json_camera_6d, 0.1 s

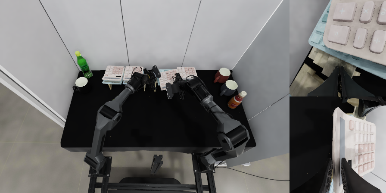R 173 -57 918, -20 -3 98, -24 -97 -8, 13. L 63 -113 1049, 43 -7 90, 43 89 -14, 0. Camera 985, -1 -50 -87
{"right": {"position": [0.173, -0.057, 0.918], "rotation": [-0.949, 0.254, -0.188, -0.243, -0.967, -0.083], "gripper": 0.013}, "left": {"position": [0.063, -0.113, 1.049], "rotation": [0.797, -0.444, -0.410, 0.428, 0.894, -0.136], "gripper": 0.000}}

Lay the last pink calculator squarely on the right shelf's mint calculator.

{"right": {"position": [0.167, -0.083, 0.937], "rotation": [-0.953, 0.194, -0.232, -0.178, -0.980, -0.088], "gripper": 0.000}, "left": {"position": [0.061, -0.107, 1.056], "rotation": [0.809, -0.447, -0.381, 0.421, 0.894, -0.156], "gripper": 0.000}}
